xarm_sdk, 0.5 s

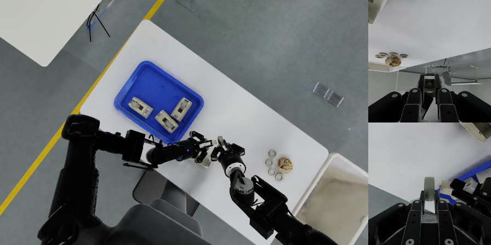R 347 -17 175, 35 36 -86, -71 70 1, 18. L 317 25 148, 58 -58 -58, 71 71 0, 17. Camera 306 148 1003, 3 2 -100, 56 -83 0
right.set_servo_cartesian([346.6, -16.5, 174.8, 179.6, 30.1, -135.0])
right.set_gripper_position(176)
left.set_servo_cartesian([316.5, 25.1, 148.5, 179.8, 54.9, 134.8])
left.set_gripper_position(162)

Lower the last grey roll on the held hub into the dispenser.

right.set_servo_cartesian([346.1, -16.4, 174.7, 179.6, 30.2, -135.1])
right.set_gripper_position(0)
left.set_servo_cartesian([329.7, 14.1, 153.5, 179.8, 61.6, 134.8])
left.set_gripper_position(127)
